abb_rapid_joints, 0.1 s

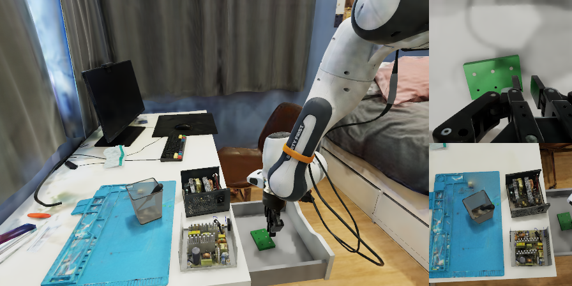R joints -9 37 8 -131 -20 167 -51, 490 27 -65, -2 1 -100, -94 35 2, 15. Camera -1 456 535, 83 -38 -40, -43 -90 -2
MoveAbsJ [-9.0,36.9,8.3,-131.4,-20.2,166.9,-51.4], vmax, fine, tool0;
g_MoveTo 14.9;

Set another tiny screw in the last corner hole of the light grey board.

MoveAbsJ [-8.7,37.3,7.8,-130.8,-20.4,167.9,-51.1], vmax, fine, tool0;
g_MoveTo 14.3;
